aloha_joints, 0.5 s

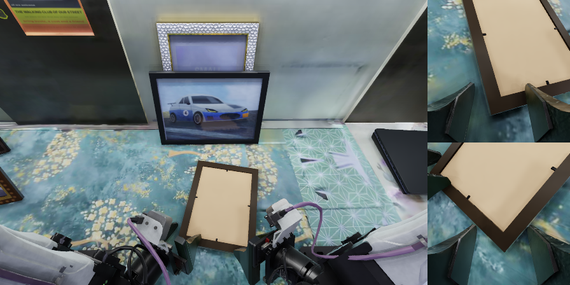R joints 115 64 12 -13 57 79, 37 -93 28, 67 56 -49, 49 -83 -28, 66. L joints -110 91 12 27 -72 -64, 71 57 25, 83 -50 -25, -46 -86 21, 66. Camera -79 -3 548, 63 -2 -78, -2 -100 1
[-1.917, 1.592, 0.210, 0.467, -1.257, -1.109, 0.76, 2.001, 1.111, 0.217, -0.230, 1.002, 1.383, 0.75]

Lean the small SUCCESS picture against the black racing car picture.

[-1.908, 1.609, 0.247, 0.503, -1.163, -1.125, 0.75, 1.985, 1.139, 0.233, -0.173, 0.947, 1.378, 0.76]
